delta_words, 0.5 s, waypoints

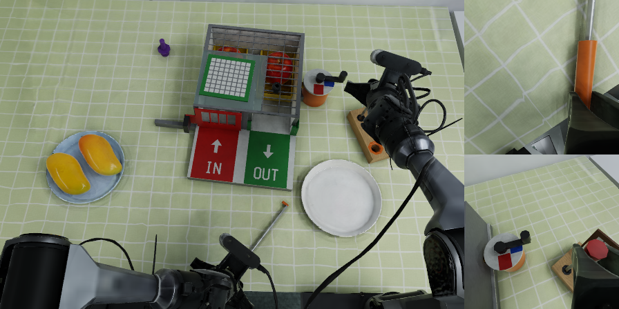R 315 685 434, 29 67 69, 92 0 -39, 19. L -13 833 52, 11 98 13, 77 0 -63, 16. Camera 850, 0 92 38, 100 0 0

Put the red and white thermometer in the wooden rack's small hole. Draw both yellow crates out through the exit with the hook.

R right 2 down 16 near 1 tipaway 0 close 15 L right 0 tipaway 0 close 16
